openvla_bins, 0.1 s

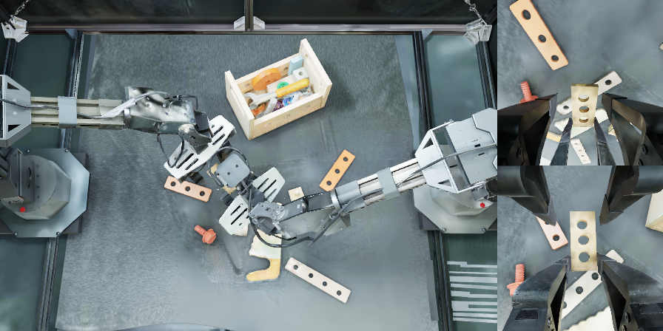R -37 45 963, -47 -25 85, 72 -67 20, 27. L -76 11 967, 13 40 91, 71 -68 20, 48. Camera 1034, 0 -29 -96

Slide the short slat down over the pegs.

136 132 127 128 130 131 0 123 123 123 128 128 128 205
